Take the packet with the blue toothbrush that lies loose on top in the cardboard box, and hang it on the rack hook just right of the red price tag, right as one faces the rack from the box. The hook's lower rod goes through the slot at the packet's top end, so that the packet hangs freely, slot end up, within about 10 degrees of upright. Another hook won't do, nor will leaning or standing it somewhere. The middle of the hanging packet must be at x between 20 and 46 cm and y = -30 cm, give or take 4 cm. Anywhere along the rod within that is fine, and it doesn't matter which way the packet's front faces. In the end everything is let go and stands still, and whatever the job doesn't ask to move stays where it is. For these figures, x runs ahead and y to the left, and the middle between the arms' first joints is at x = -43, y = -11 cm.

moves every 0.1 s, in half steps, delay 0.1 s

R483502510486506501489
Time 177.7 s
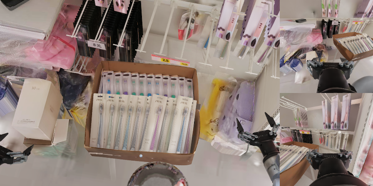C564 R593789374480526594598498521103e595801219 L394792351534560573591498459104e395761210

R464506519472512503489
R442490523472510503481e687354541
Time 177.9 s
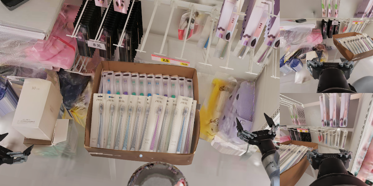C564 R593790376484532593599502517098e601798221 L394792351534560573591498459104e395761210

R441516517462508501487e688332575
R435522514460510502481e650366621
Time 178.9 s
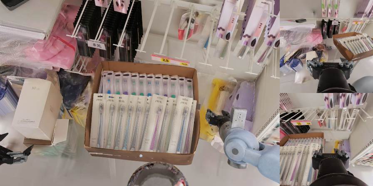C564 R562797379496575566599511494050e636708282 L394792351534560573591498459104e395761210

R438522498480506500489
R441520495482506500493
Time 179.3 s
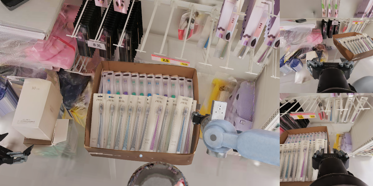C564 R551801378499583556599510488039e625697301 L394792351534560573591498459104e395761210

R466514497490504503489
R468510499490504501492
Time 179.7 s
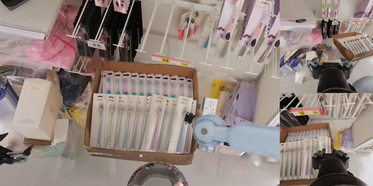C564 R545803377499587550598510484029e622699309 L394792351534560573591498459104e395761210

R482508498496502502500
R486506499494502501500
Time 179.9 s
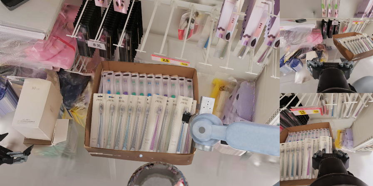C564 R543804377499587549598510483028e622703312 L394792351534560573591498459104e395761210

R488504501e502532520
R488504501496502500500e508546521
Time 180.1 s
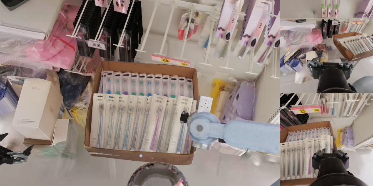C564 R541804377500588547598510483028e622704314 L394792351534560573591498459104e395761210

R486508495494502503500
R492504499
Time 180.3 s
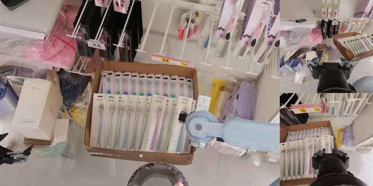C564 R540805377500589546598510482028e622708316 L394792351534560573591498459104e395761210

Re500510504
Re502510504
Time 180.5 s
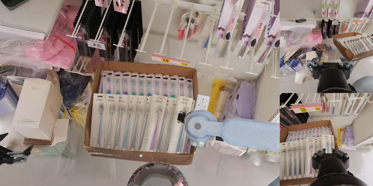C564 R539805376499589545598510482028e622709316 L394792351534560573591498459104e395761210

hold
hold
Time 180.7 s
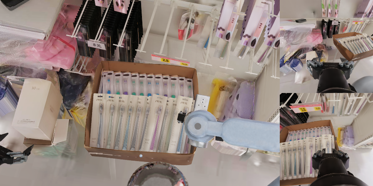C564 R539805376499589545598510481028e622709317 L394792351534560573591498459104e395761210

hold
R499516506492500499500
R499528510488500497500
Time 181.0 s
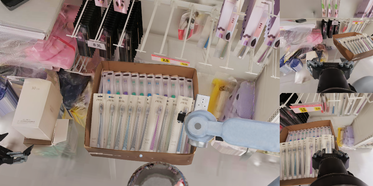C564 R539806376500590544598510482028e622710317 L394792351534560573591498459104e395761210

R499526512488500497500
R497520508488500499500e502546520
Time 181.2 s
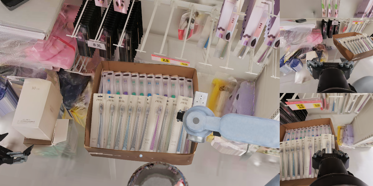C564 R539808378501592540598507481028e621712320 L394792351534560573591498459104e395761210

R497518508492500501500
R498512504
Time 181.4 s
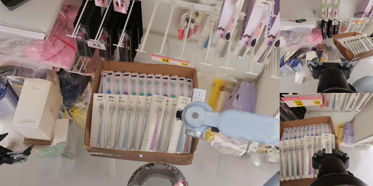C564 R539810378501593536598506481028e621716321 L394792351534560573591498459104e395761210

R498510504496500500500
R498512504494500499500e499526510
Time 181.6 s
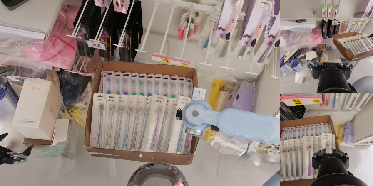C564 R539811379501594535598506481028e621718322 L394792351534560573591498459104e395761210

R498512504494500499500e499526510
R496512502
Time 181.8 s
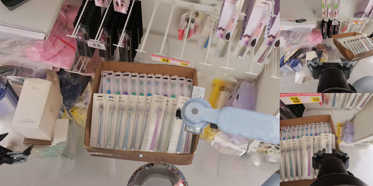C564 R539813379502594533598505481028e621720323 L394792351534560573591498459104e395761210

R498508504
R498504502500500500472
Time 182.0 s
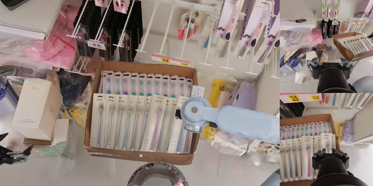C564 R539814379502595533598505481028e621721324 L394792351534560573591498459104e395761210

R500502500500500500472
R500502498500500500483
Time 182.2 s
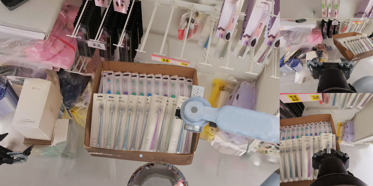C564 R539814380502595533598505481013e621721324 L394792351534560573591498459104e395761210

R498502498500500500492
R498502498500500500492
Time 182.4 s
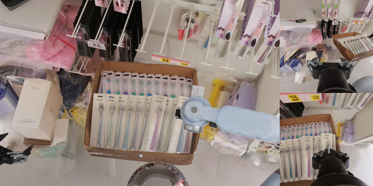C564 R539814380502595533598505481010e621721324 L394792351534560573591498459104e395761210

R500502500500500500492
R500500500
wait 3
R503458510507500507492
R508414521513500513492
R513388531517500514492
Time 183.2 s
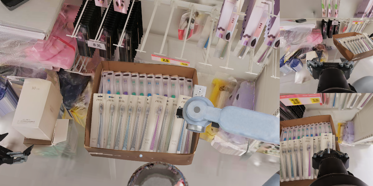C564 R540809381499594535598508481010e623722321 L394792351534560573591498459104e395761210

R516392527515500515492e544556452
R540412522513492509492
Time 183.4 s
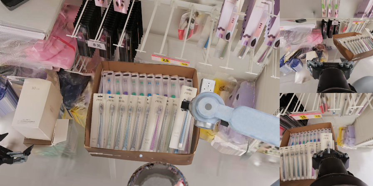C564 R541797384494591541597514482010e628725315 L394792351534560573591498459104e395761210

R562426520514482503492
R572456516512482495492e539494418
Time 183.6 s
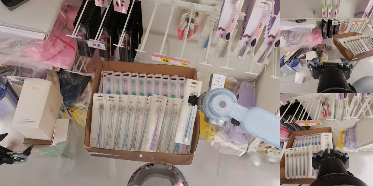C564 R546789386490589544598517488010e633729308 L394792351534560573591498459104e395761210

R573480511511482489492e530492427
R565492506509484489492
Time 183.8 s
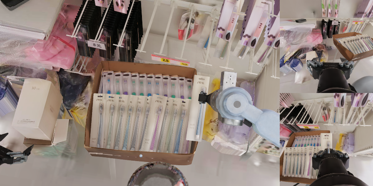C564 R554786387489587547599515496010e637729300 L394792351534560573591498459104e395761210

R559506507517486486492
R555518511524486482492
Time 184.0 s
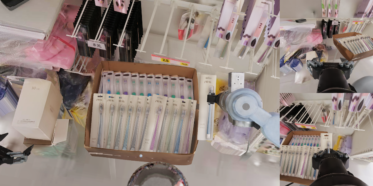C564 R561785389490585551599510502010e639730294 L394792351534560573591498459104e395761210

R538538503525490484492
R525542506527492486492
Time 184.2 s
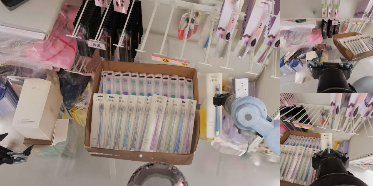C564 R567787391494580560600502507010e641732288 L394792351534560573591498459104e395761210

R512548503529494485492e507512465
R509548505529496485492e504508478
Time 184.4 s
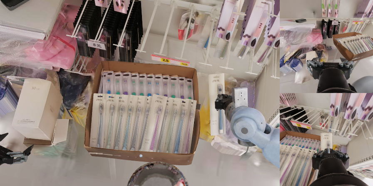C564 R569791393497573569599495509010e642735283 L394792351534560573591498459104e395761210

R501544510529496487492
R500544518529498487492
